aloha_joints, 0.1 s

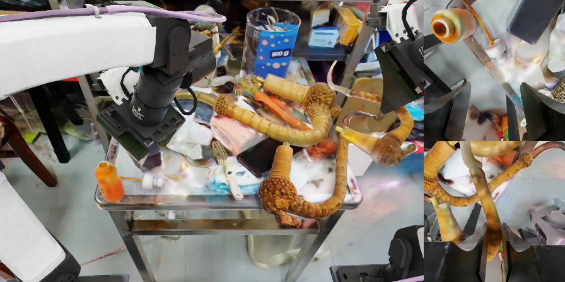R joints -3 72 81 -76 -14 -32, 238 -279 223, 37 23 -90, 52 -85 0, 17. L joints -41 91 75 -79 -24 -94, 221 148 127, 22 36 -91, 79 -61 -5, 63. Camera -148 60 556, 67 -5 -74, -5 -100 3
[-0.715, 1.586, 1.315, -1.379, -0.427, -1.639, 0.73, -0.057, 1.265, 1.406, -1.333, -0.249, -0.559, 0.19]

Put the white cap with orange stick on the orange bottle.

[-0.659, 1.735, 1.457, -1.509, -0.344, -1.849, 0.73, -0.053, 1.233, 1.408, -1.356, -0.280, -0.586, 0.00]
